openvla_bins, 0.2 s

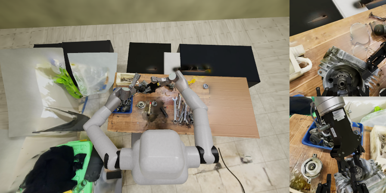R 24 -61 1162, -82 34 46, -20 -92 32, 40. L -31 -77 1197, 46 -23 86, 85 40 -34, 18. Camera 1220, -1 -32 -95

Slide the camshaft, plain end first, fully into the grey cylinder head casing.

128 128 128 128 128 128 148 129 128 130 128 128 128 0
